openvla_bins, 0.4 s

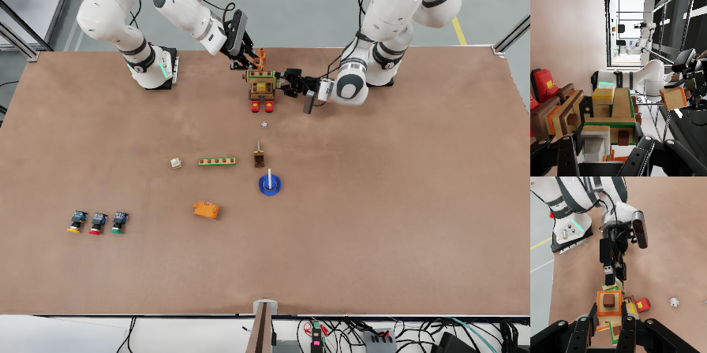R -38 -414 865, 66 16 73, -23 97 0, 32. L 45 -390 972, -97 -23 11, -3 -32 -95, 63. Camera 928, -2 -33 -94

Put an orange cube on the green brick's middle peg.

133 121 127 100 128 111 1 128 128 128 128 128 128 66
